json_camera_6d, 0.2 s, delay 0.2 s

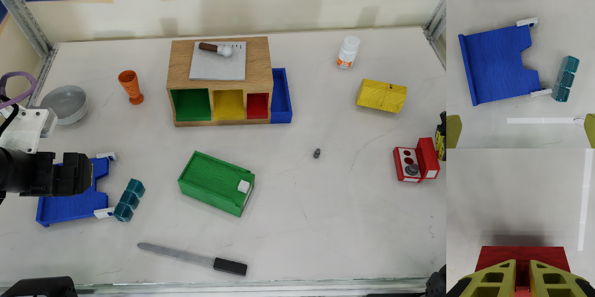R 447 11 632, 0 56 83, -15 82 -55, 8. L -281 45 509, 1 14 99, 100 0 -1, 93. Camera 619, -5 -54 -84
{"right": {"position": [0.447, 0.011, 0.632], "rotation": [0.989, 0.122, -0.079, -0.146, 0.819, -0.555], "gripper": 0.008}, "left": {"position": [-0.281, 0.045, 0.509], "rotation": [-0.002, -0.990, 0.144, 1.000, -0.003, -0.007], "gripper": 0.093}}

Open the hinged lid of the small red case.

{"right": {"position": [0.445, 0.008, 0.639], "rotation": [0.966, 0.209, 0.150, -0.101, 0.844, -0.526], "gripper": 0.000}, "left": {"position": [-0.281, 0.045, 0.509], "rotation": [-0.002, -0.990, 0.144, 1.000, -0.003, -0.007], "gripper": 0.093}}
